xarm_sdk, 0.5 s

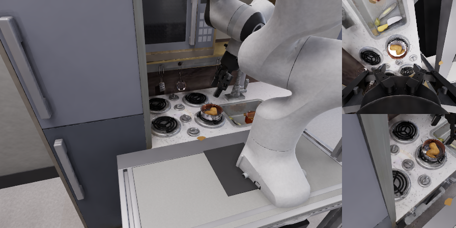R 329 -1 214, 10 36 -93, -94 34 3, 85. Camera -308 359 588, 79 -22 -57, -27 -96 0
arm.set_servo_cartesian([329.3, -0.8, 213.8, 178.0, 21.7, -110.9])
arm.set_gripper_position(848)

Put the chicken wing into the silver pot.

arm.set_servo_cartesian([331.9, -0.9, 214.9, 178.3, 21.7, -110.6])
arm.set_gripper_position(846)
